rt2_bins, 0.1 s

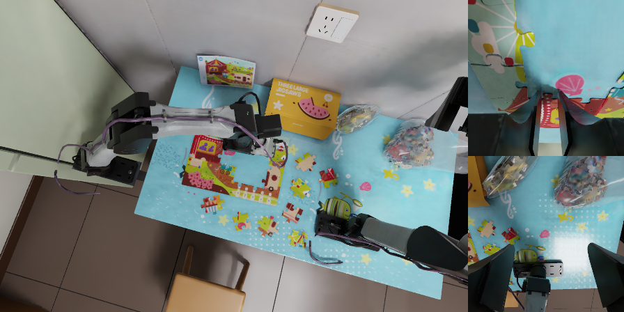R 272 -446 301, 45 -1 -90, -1 -100 0, 86. L 174 30 13, -1 0 -100, -100 -5 1, 19. Camera -10 -35 832, 18 5 -98, 26 -97 0

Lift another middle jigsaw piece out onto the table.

0 128 128 128 128 128 128 0 128 127 132 125 127 128 240
